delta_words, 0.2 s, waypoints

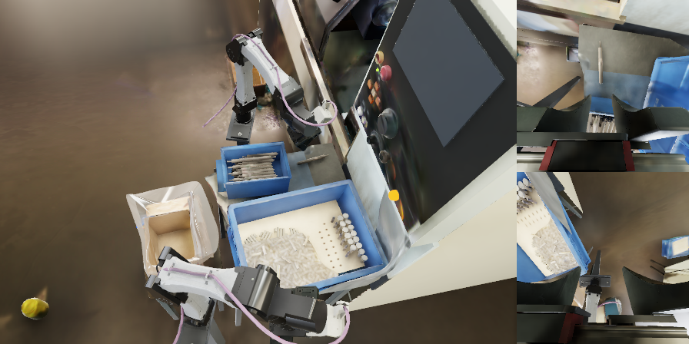R 76 913 153, 45 89 -7, -12 -1 -99, 87. L 160 1088 807, 49 86 10, 31 -6 -95, 42. Camera 1223, 0 85 53, 100 0 0

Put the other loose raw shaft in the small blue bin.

R right 0 L right 36 down 54 away 15 tipaway 3 tipleft 3 close 1
